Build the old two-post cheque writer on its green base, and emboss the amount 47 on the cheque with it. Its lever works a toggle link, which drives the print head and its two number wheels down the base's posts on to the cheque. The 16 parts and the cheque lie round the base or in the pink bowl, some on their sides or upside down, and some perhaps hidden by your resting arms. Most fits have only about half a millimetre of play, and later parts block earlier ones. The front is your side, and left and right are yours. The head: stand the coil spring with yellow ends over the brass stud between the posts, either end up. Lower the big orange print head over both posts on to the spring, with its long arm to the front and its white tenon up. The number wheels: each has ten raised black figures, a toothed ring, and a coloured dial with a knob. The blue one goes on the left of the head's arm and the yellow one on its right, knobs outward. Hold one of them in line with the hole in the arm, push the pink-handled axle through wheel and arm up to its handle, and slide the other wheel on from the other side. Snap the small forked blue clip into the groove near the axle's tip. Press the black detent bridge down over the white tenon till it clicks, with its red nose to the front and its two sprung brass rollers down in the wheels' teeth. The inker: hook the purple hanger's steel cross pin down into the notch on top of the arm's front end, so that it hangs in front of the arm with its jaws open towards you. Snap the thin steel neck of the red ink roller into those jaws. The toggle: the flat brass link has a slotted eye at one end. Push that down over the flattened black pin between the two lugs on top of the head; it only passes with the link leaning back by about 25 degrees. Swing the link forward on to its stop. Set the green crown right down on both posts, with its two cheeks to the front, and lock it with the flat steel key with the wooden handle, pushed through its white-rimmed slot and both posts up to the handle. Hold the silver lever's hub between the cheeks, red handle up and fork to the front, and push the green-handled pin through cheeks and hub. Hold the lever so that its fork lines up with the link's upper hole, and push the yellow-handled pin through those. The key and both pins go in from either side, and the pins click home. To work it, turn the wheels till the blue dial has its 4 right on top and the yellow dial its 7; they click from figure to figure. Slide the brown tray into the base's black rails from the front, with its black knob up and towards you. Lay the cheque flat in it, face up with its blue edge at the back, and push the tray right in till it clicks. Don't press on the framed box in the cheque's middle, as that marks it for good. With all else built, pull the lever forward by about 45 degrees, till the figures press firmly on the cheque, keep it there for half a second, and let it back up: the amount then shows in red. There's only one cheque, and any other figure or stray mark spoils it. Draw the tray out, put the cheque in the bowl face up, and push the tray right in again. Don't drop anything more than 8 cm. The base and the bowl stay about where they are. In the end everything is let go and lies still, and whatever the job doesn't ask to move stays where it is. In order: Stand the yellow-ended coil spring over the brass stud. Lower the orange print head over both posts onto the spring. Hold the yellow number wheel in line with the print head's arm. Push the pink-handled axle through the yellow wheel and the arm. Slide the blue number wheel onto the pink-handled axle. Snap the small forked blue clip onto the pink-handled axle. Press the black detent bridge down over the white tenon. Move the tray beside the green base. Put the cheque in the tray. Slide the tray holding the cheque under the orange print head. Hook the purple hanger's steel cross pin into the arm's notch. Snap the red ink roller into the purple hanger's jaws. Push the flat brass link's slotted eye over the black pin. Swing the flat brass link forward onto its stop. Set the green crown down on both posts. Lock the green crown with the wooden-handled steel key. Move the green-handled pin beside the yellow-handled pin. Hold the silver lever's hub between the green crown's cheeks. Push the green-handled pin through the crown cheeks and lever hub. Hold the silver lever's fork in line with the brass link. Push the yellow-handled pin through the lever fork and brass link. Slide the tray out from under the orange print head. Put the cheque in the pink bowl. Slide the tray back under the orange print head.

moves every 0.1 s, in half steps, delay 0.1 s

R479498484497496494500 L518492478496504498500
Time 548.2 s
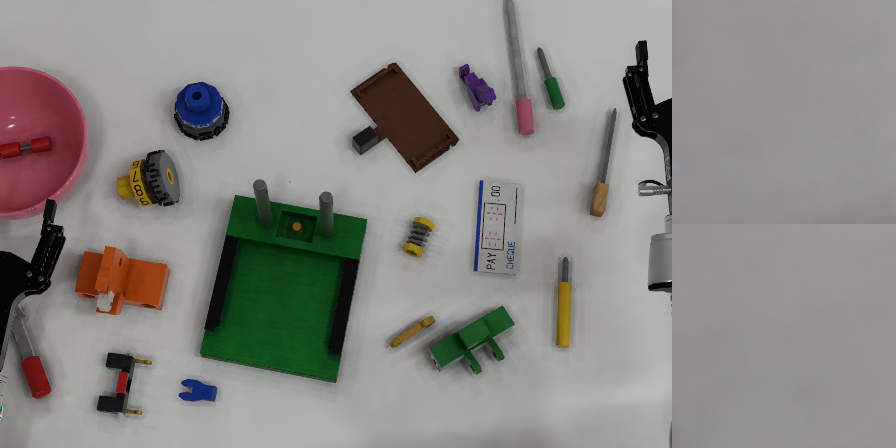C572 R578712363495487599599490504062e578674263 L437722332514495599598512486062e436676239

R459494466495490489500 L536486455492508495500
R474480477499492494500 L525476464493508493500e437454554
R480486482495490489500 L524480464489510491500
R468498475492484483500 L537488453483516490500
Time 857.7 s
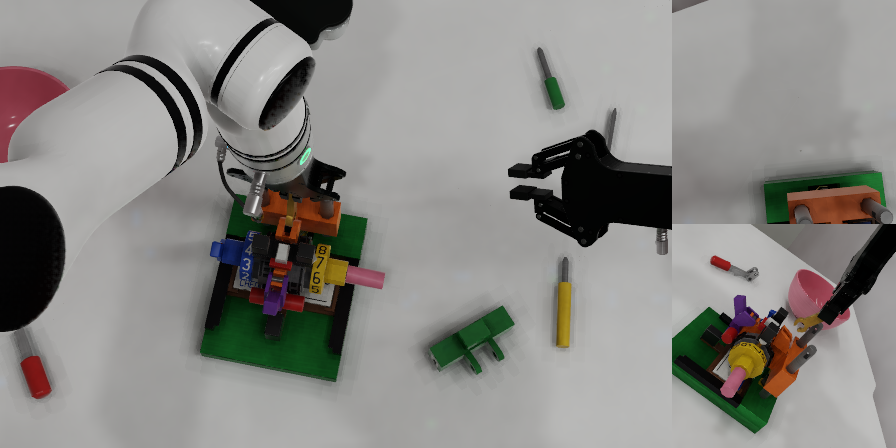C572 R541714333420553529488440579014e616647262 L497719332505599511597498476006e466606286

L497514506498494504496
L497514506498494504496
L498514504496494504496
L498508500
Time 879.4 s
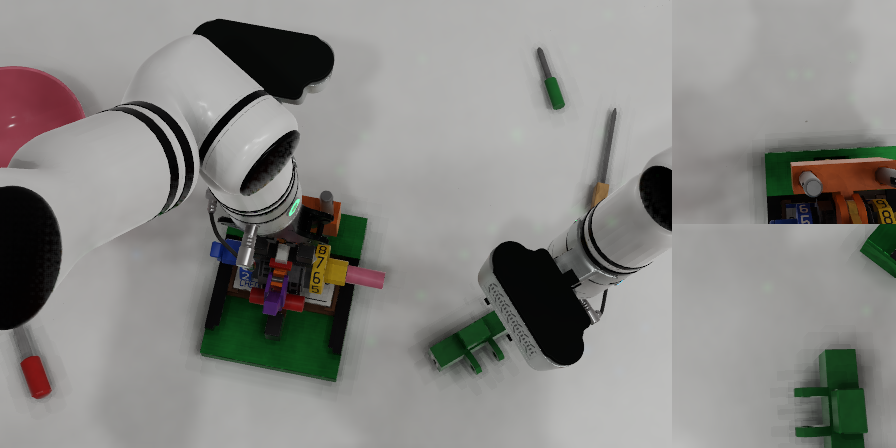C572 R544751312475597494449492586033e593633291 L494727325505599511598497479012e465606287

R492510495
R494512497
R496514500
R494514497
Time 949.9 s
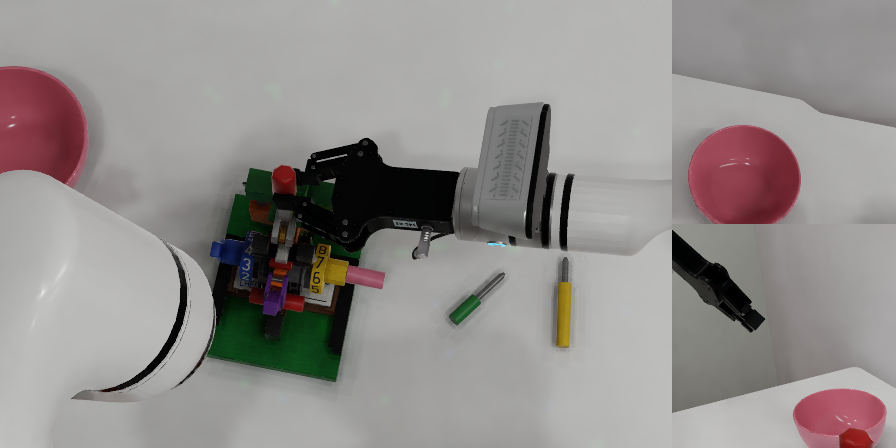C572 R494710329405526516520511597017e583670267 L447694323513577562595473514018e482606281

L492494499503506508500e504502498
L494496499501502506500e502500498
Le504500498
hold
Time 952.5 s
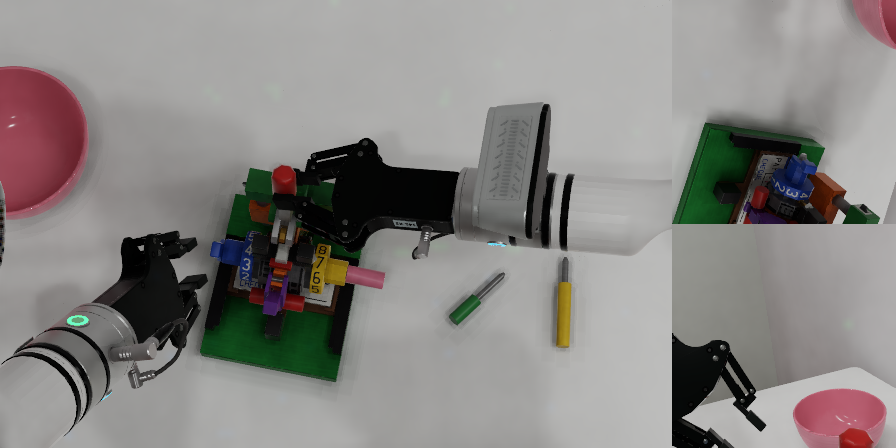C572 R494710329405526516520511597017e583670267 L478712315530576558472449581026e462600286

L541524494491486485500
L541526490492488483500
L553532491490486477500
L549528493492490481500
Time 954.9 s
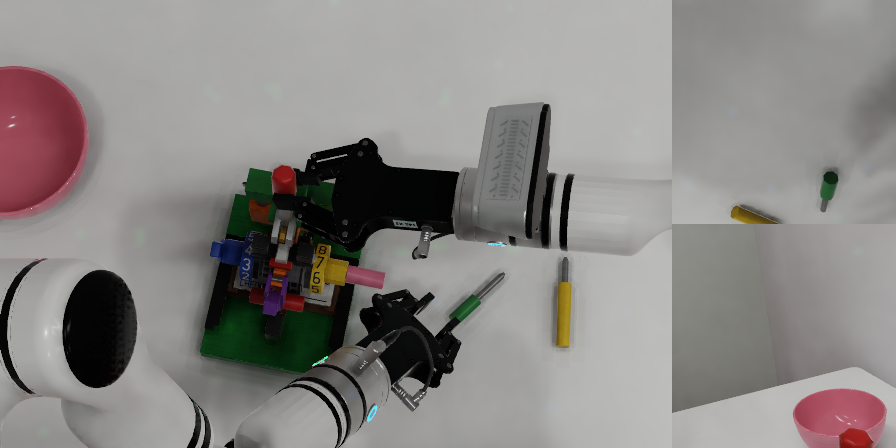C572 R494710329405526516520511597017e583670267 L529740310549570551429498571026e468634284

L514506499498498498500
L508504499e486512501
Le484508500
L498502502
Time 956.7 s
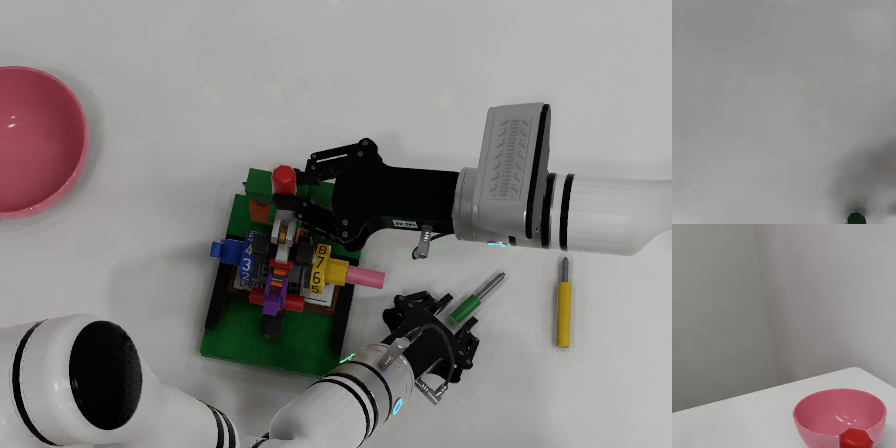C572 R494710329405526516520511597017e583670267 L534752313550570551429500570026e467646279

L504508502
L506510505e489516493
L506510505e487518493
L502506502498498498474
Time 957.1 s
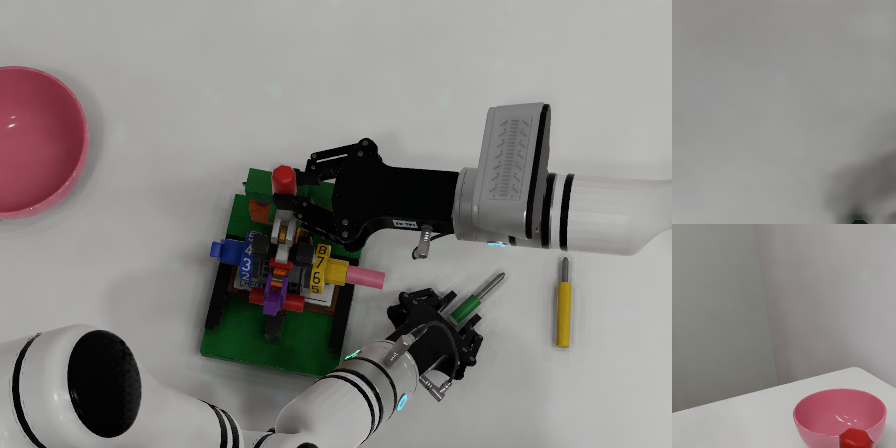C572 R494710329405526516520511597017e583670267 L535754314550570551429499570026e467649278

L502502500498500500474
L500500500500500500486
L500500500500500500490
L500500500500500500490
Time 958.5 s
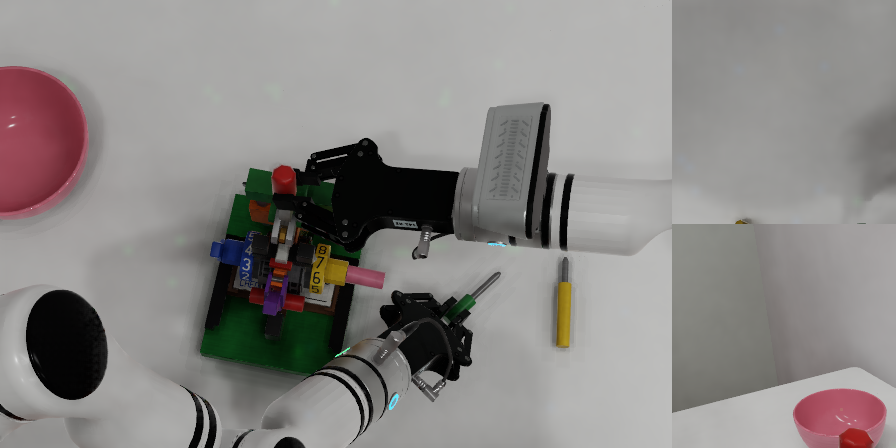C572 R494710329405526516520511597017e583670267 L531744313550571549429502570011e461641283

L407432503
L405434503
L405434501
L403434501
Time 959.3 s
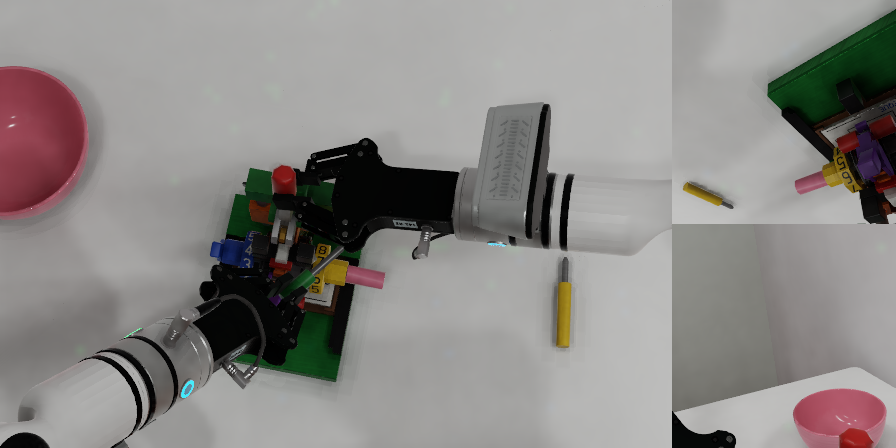C572 R494710329405526516520511597017e583670267 L496719311550570550429501570011e428616283

L453486504
L451494505
L439496504
L421498511
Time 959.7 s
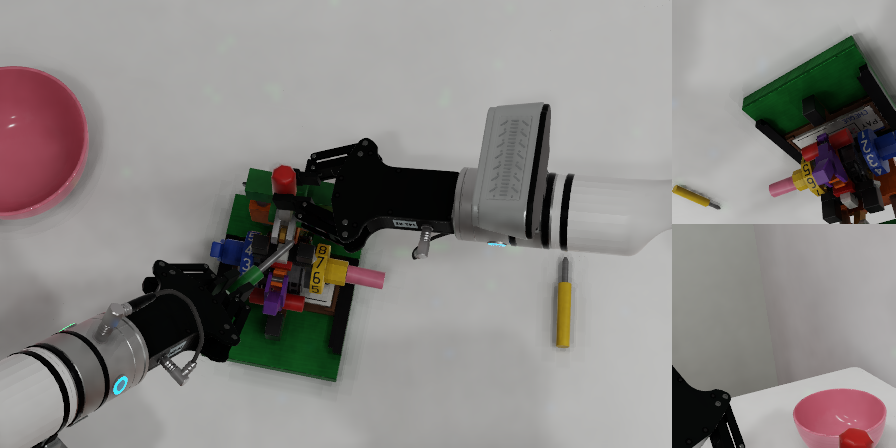C572 R494710329405526516520511597017e583670267 L485717311551570550429501570011e418611277

L451500507
L451500507
L441498506
L419502510
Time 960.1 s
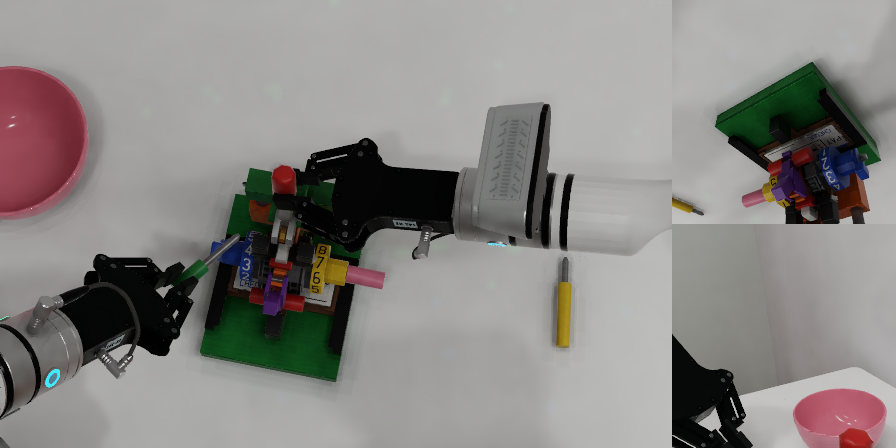C572 R494710329405526516520511597017e583670267 L474716313551570550429502570011e409609270

L447502505
L447502503
L439500506
L421504509
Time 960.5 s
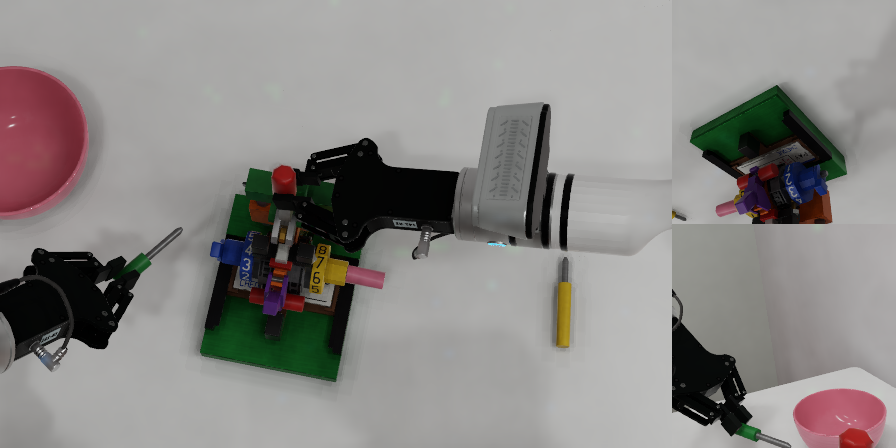C572 R494710329405526516520511597017e583670267 L462716314551570550428503569011e402609262

L451502503504504504490
L465520511504504502490
L460538518
L461544512
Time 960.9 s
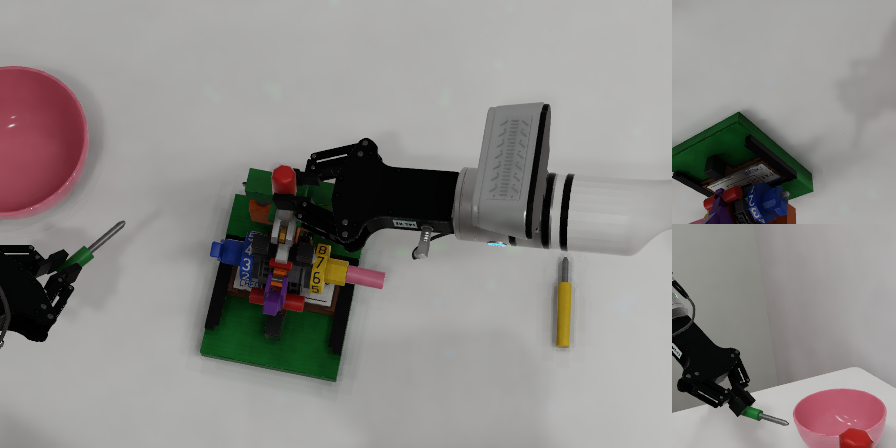C572 R494710329405526516520511597017e583670267 L450720316550570551428501569011e401609261

L495550510
L521560512
L531568511
L520544506e518540520
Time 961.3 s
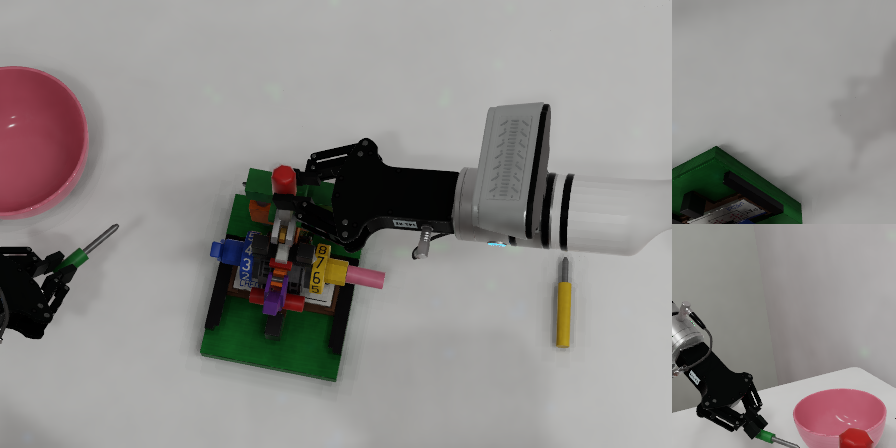C572 R494710329405526516520511597017e583670267 L449731319550570551429500570011e403619264

L520540506e520538518
L523546514
L527546511
L520538506
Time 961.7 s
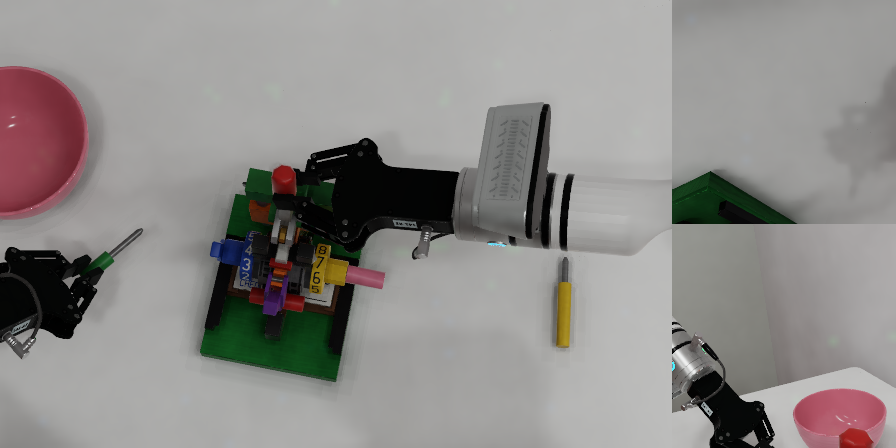C572 R494710329405526516520511597017e583670267 L452740320550570551429500570011e407628267

L514530505
L510524503
L508520501
L506518501
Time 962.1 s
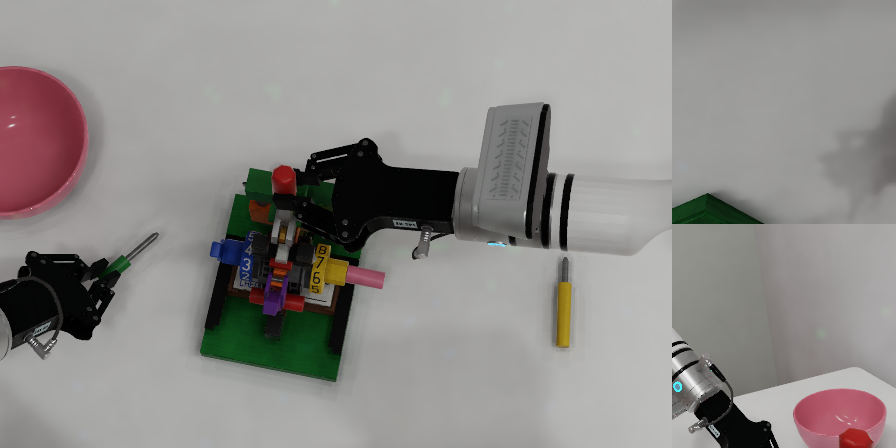C572 R494710329405526516520511597017e583670267 L454746322550570551429500570011e410635268

L506516501
L506514501
L504514500
L504516500
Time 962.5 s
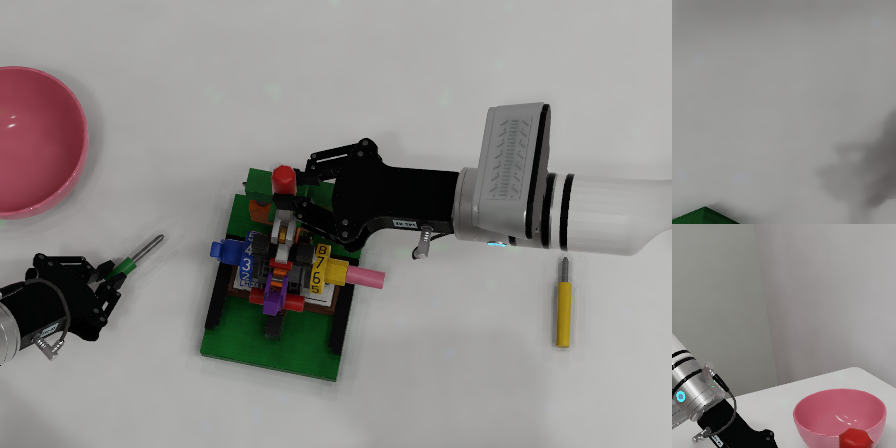C572 R494710329405526516520511597017e583670267 L455749322550570551428500570011e411638268

L504510500
L504502498
hold
hold
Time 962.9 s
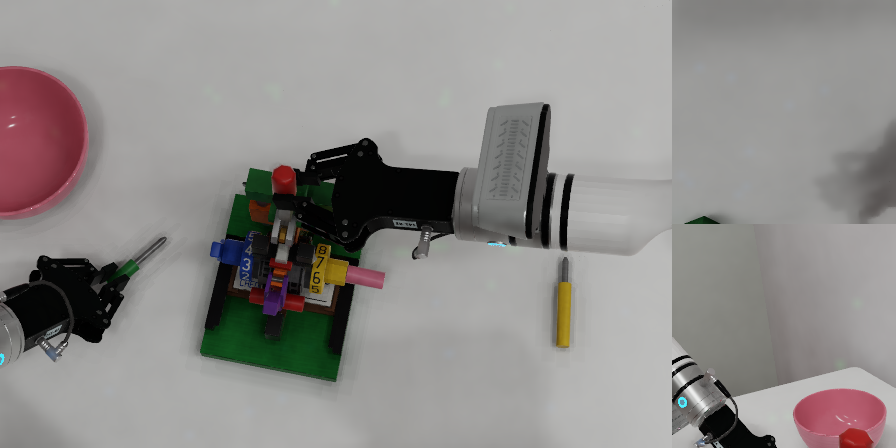C572 R494710329405526516520511597017e583670267 L455751322550570551429500570011e412640268

hold
L500504500
L500510500
L502514500
L504514498
L502512498
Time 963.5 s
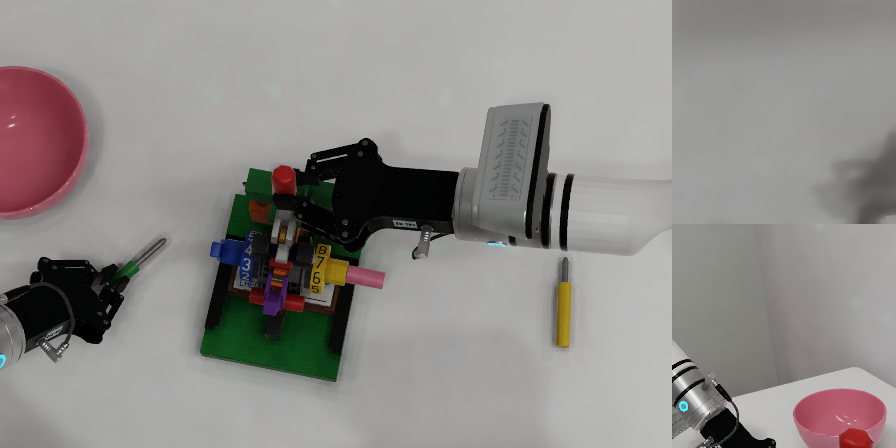C572 R494710329405526516520511597017e583670267 L455752322550570551429500570011e413641267

L502512498
L502508500
L502504498
hold
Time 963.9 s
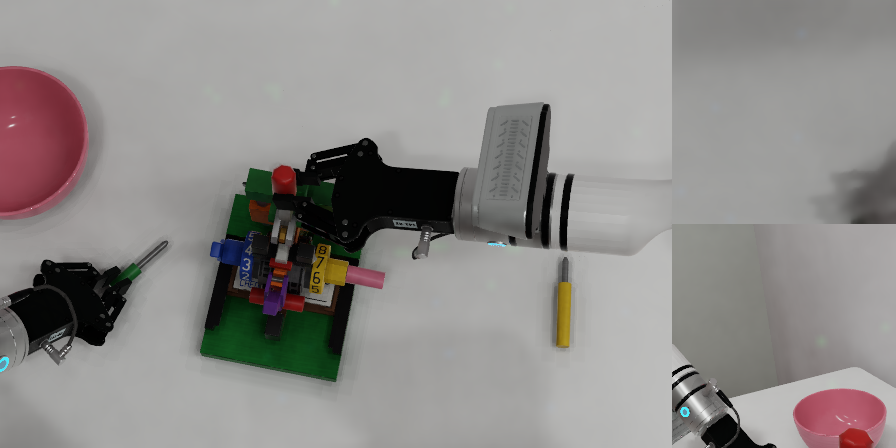C572 R494710329405526516520511597017e583670267 L455754322550570551429500570011e414643267

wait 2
L502500500500500500514
L502500500500500500514
L502500500500500500511
hold
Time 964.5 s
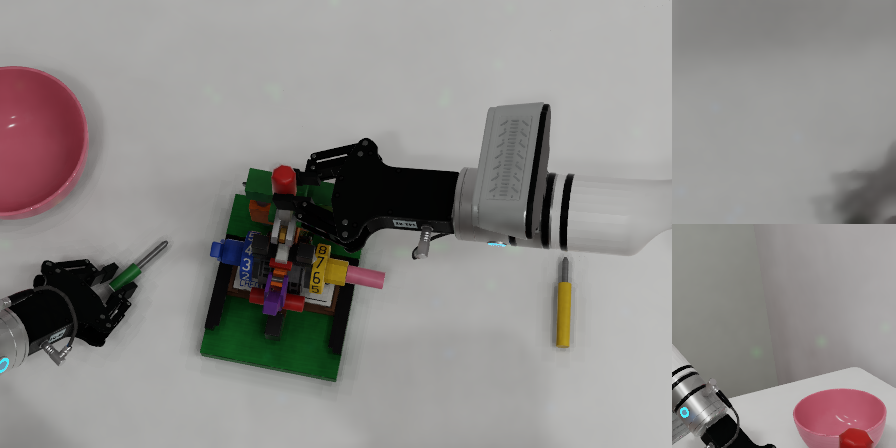C572 R494710329405526516520511597017e583670267 L455754322550570551429500570022e414643267

hold
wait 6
L489484489
L478468478
L472440481
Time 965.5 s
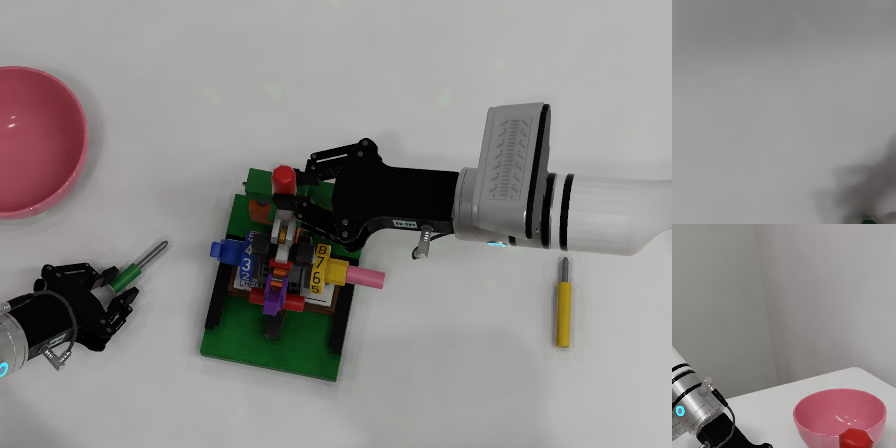C572 R494710329405526516520511597017e583670267 L455752320550570550429500571023e412641267

L473418485
L482444498
L487482505
hold
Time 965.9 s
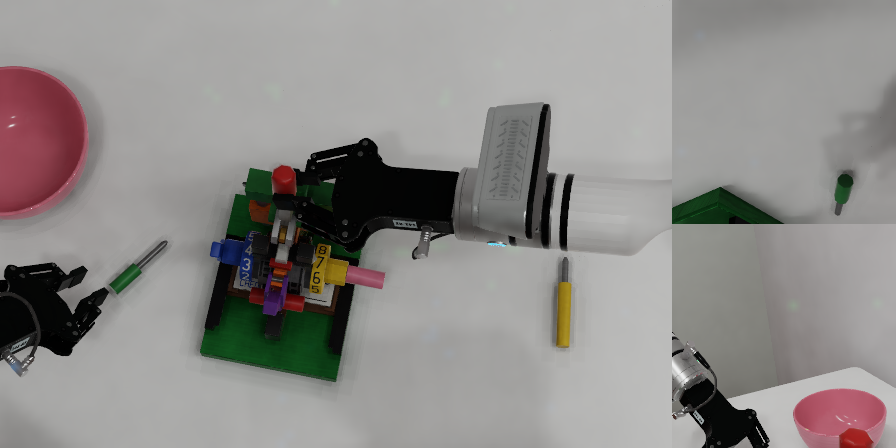C572 R494710329405526516520511597017e583670267 L451741317550570551429500570023e406629266

hold
L513496513491500509500
L526494527480500520500
L529488533480500522500
L518492524480500522500
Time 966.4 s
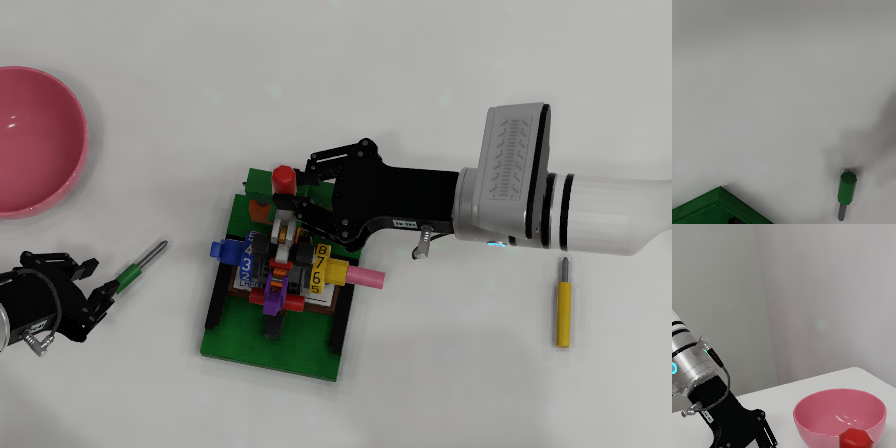C572 R494710329405526516520511597017e583670267 L454741320543579544428501570023e411624271

L511496515478500522500
L515494515480504524500
L518494518481508526500
L522494520482510524500
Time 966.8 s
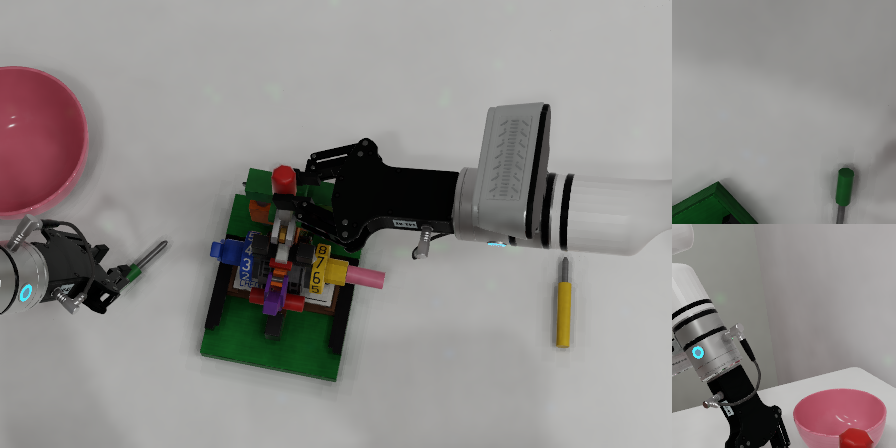C572 R494710329405526516520511597018e583670267 L456741322528591530425501566023e428614283

L524494518486512519500
L525496512491512511500
L517498508493506507500
L513498509493504507500
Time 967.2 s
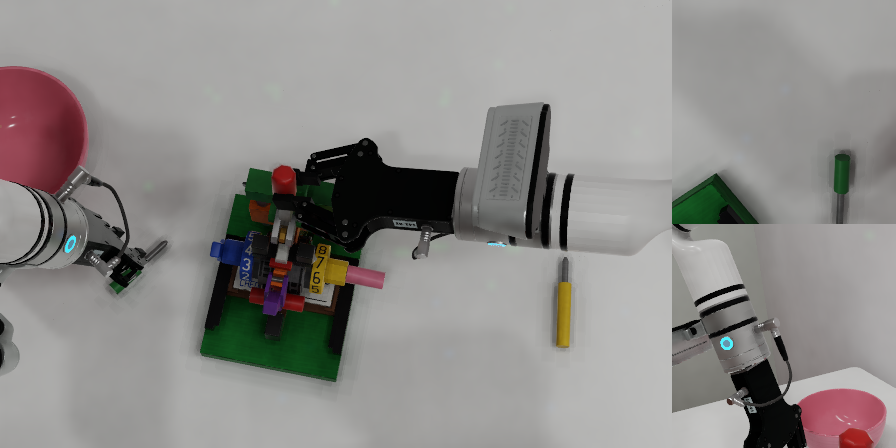C572 R494710329405526516520511597018e583670267 L459740326518596520427500569023e454612288

L513498509493502507500
L513498509493504507500
L510498505495504506500
L506500503
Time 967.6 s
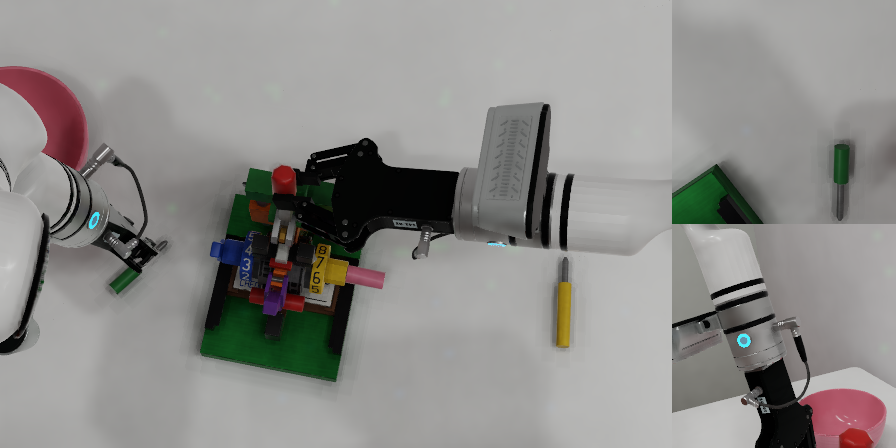C572 R494710329405526516520511597018e583670267 L461740328514598515427499569023e463614288

hold
hold
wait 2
L485518485
L473536471
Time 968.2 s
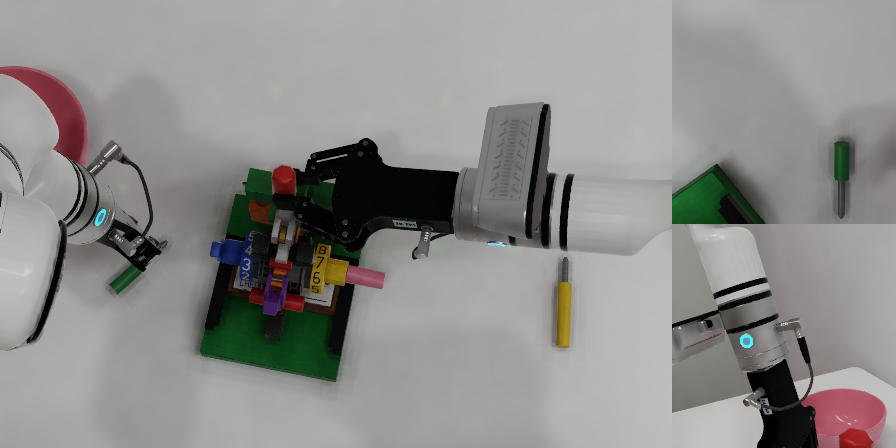C572 R494710329405526516520511597018e583670267 L461740328513598515429499570023e464615288

L476530476
L480526482
L481528484
L478528480
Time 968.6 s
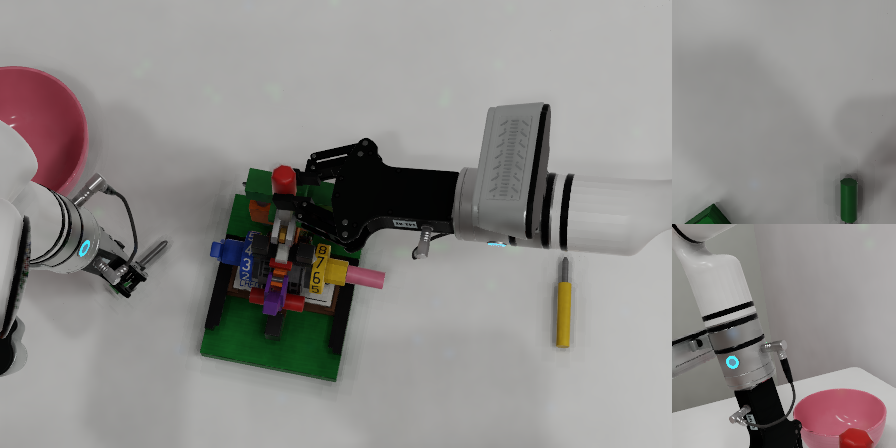C572 R494710329405526516520511597018e583670267 L457746323513598515429499571023e459617288

L487518487
L493518493
L498520500
L500520500
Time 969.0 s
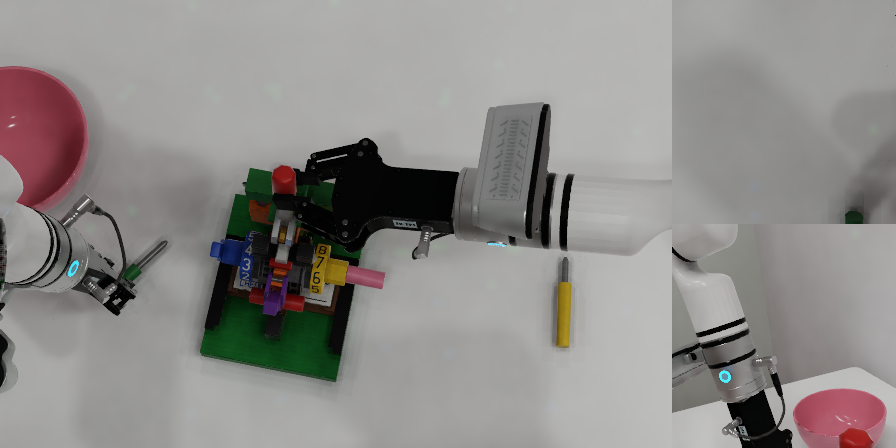C572 R494710329405526516520511597018e583670267 L455750321513598515429499570023e456620288

L498516498
L498516498
L498516500
L500516498
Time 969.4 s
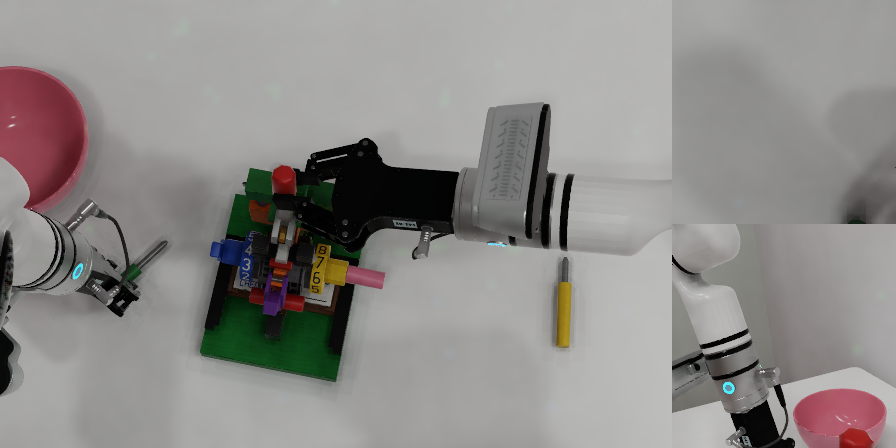C572 R494710329405526516520511597018e583670267 L455754321513598515428499570023e456624288

L500512498
L500506498500498500477
L498502498500498500477
L498500498500500500488
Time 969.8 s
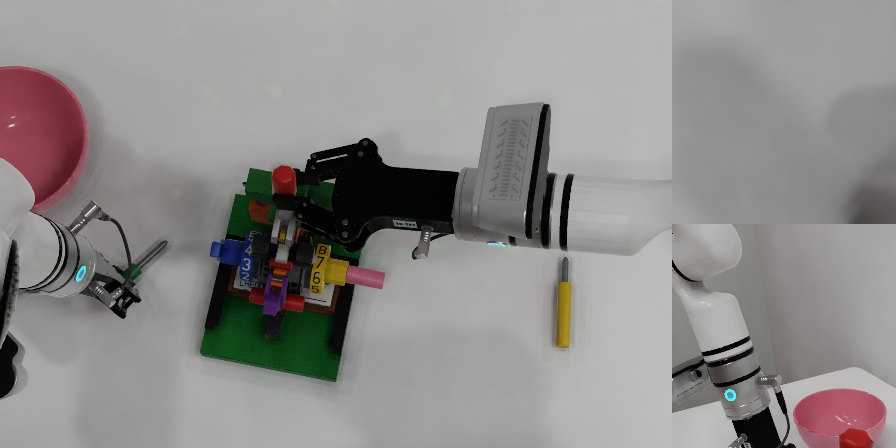C572 R494710329405526516520511597018e583670267 L455755321513598515428499570012e456626288

L500500498500500500490
L500500500500500500490e508502499
L500500500500500500490
hold
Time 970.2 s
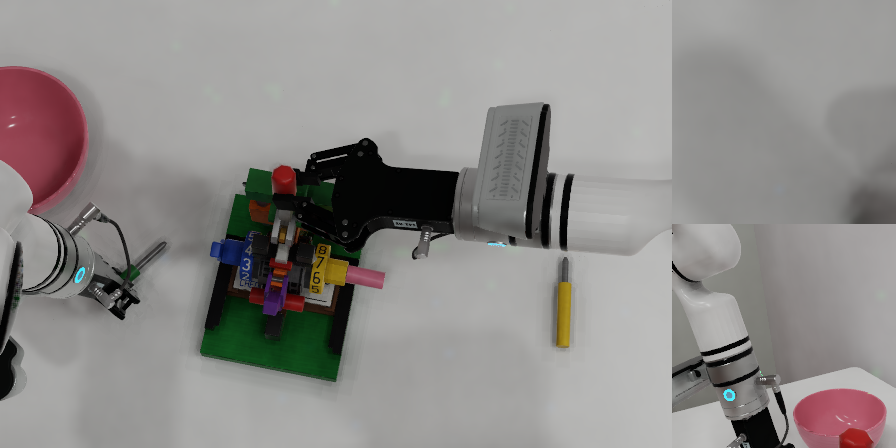C572 R494710329405526516520511597018e583670267 L455755321513598515428499569011e457626288

hold
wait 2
L498474500
L496448500
L477430512511488493491
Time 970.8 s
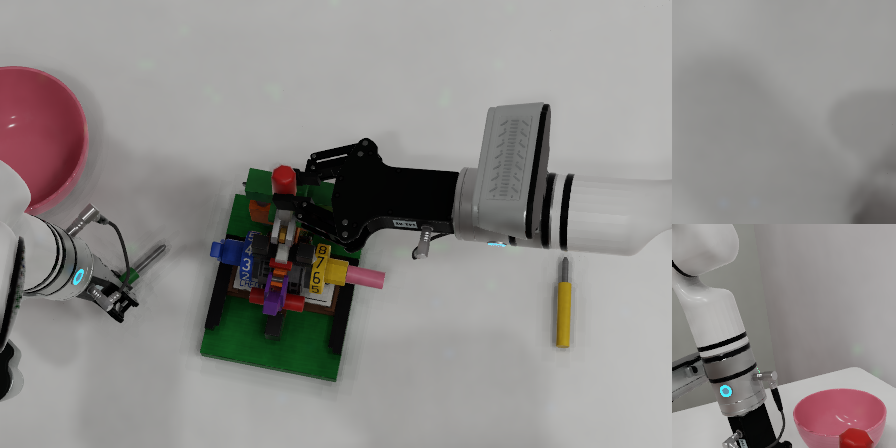C572 R494710329405526516520511597018e583670267 L454752320513598514429499570011e455623288

L460424514519480486491
L460436516522472480490
L478452518522470478490
L497464514520468476490e405492467
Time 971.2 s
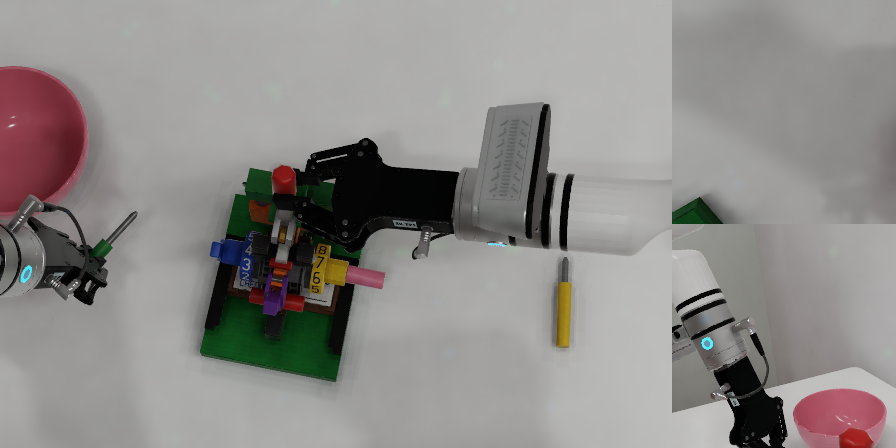C572 R494710329405526516520511597018e583670267 L451739323522593529423498564011e437610286

L501470510521464474490e467502487
L513472515521468472490
L517474514521474472490
L508486505498448462490
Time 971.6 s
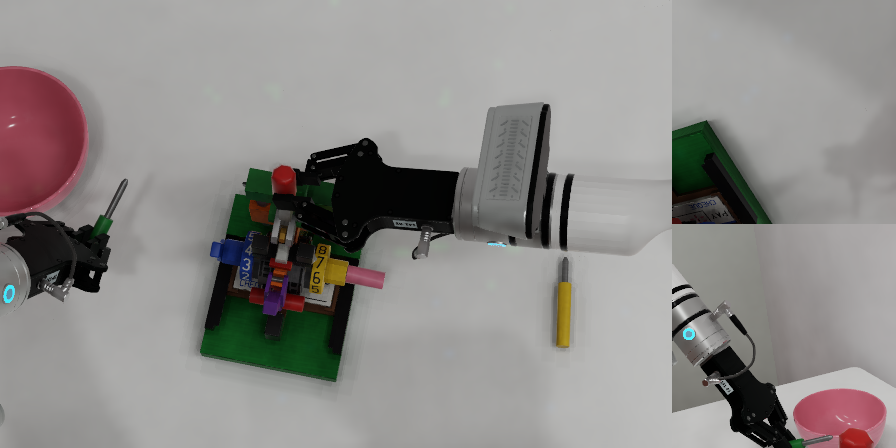C572 R494710329405526516520511597018e583670267 L454732326531582548412505548011e425610281

L498498498471420447490
L494498501465414444490
L490500501465416446490
L492502499465416446490
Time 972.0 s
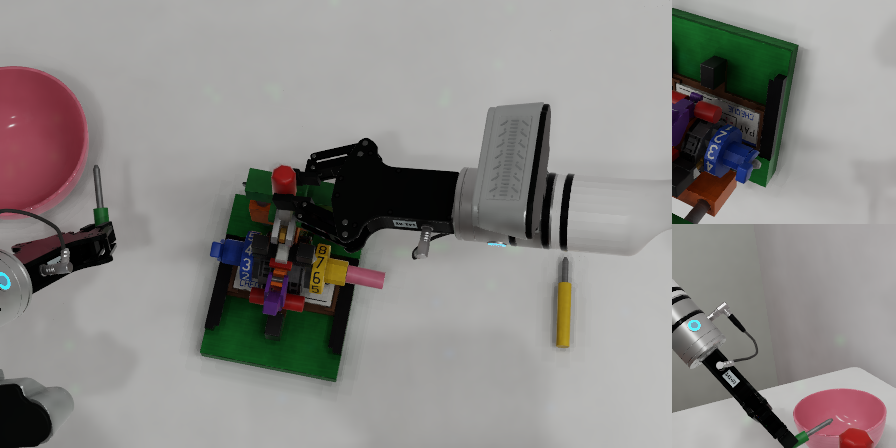C572 R494710329405526516520511597018e583670267 L455731327533579552410543491011e417613277

L492502497465414446490
L492502497465414444490
L494502495465414444490
L490504497465414444490
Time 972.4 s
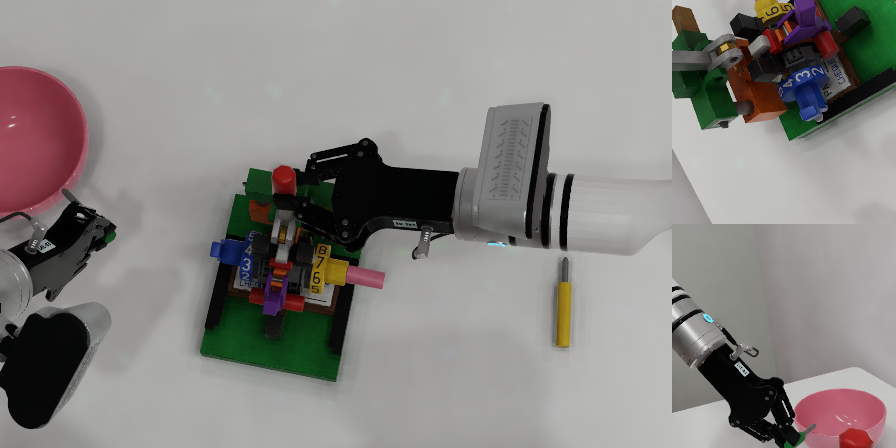C572 R494710329405526516520511597018e583670267 L455731327533579552460562432011e409617270

L496502498465414444490
L494502495463414444490
L496502498465414442490
L494502497465414444490
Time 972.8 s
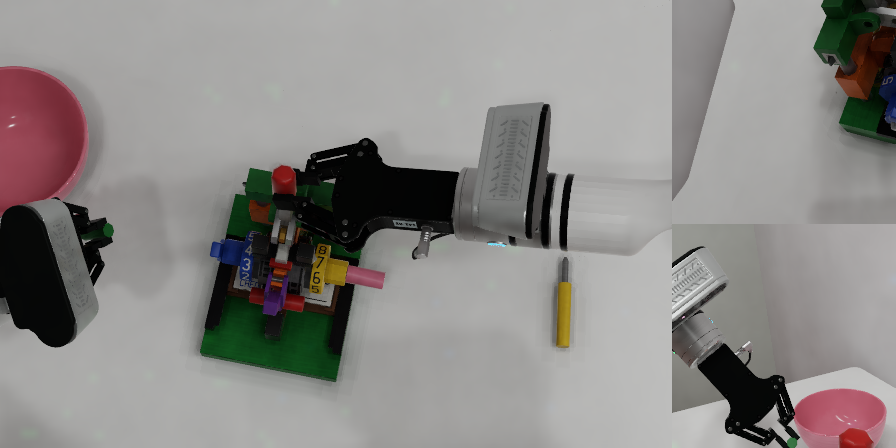C572 R494710329405526516520511597018e583670267 L455731327532579553535542416011e404620266

L494504495463414444490
L500500498465414442490
L498502496465414442490
L498502496465414442491
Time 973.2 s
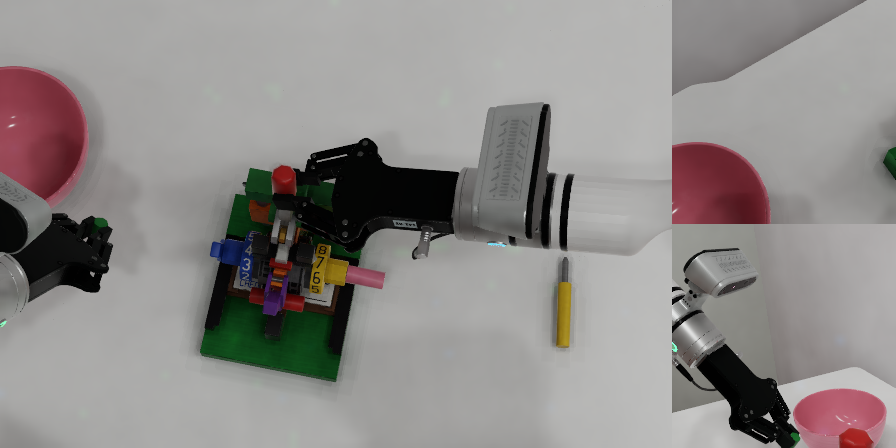C572 R494710329405526516520511597018e583670267 L454731327532579553588496453011e402623262

L498502496465414444491
L500502496463416444491
L500502498463414442491
L498500500465414442491e489526473
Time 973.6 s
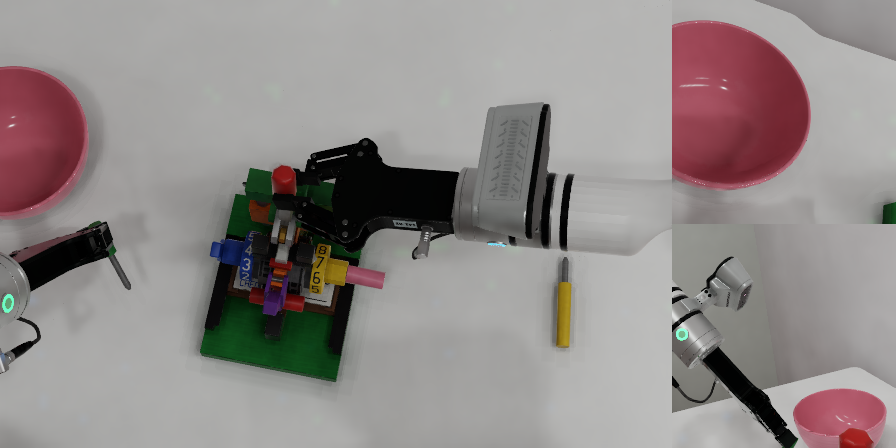C572 R494710329405526516520511597018e583670267 L454731327532579552586452520011e400627258

L496504498465414444491e489532469
L506494501486442454491
L517480508513472469491
L526480506519480472490
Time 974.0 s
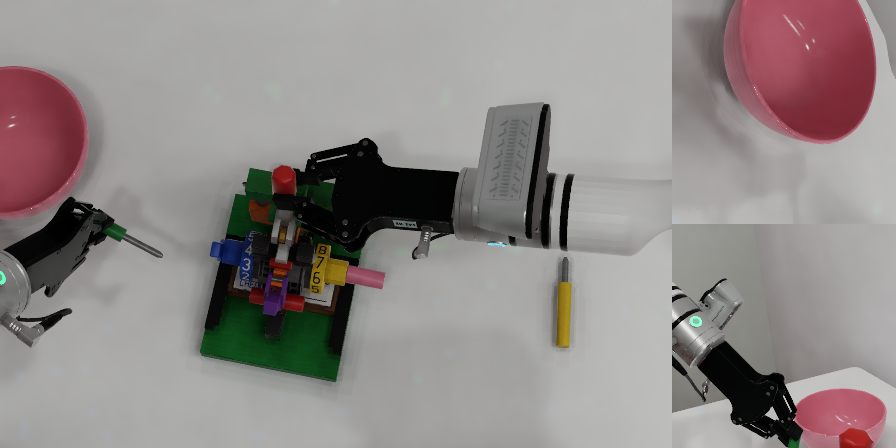C572 R494710329405526516520511597018e583670267 L456729329534575557544434560011e398635249

L531482507519482470490
L547484509517484471490
L551494509512488477490
L549496509510490481490
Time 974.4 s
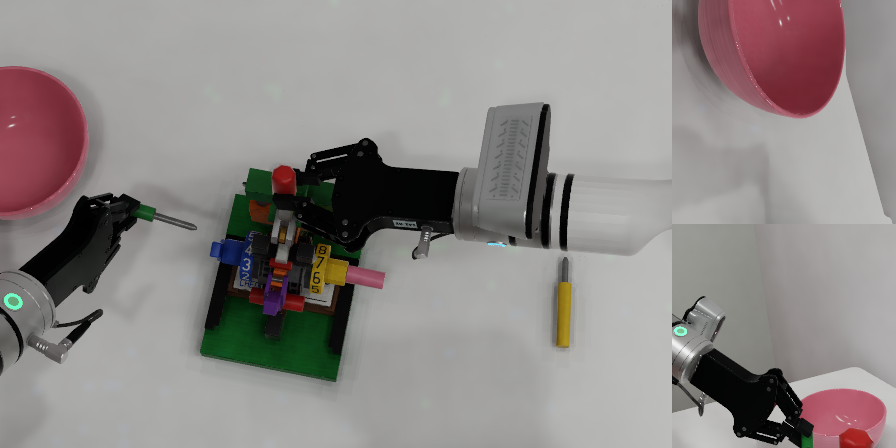C572 R494710329405526516520511597018e583670267 L463725331540559570523419554011e401652234

L530496505507492487490
L524498502505496490490
L522500502505498494490
L522498502
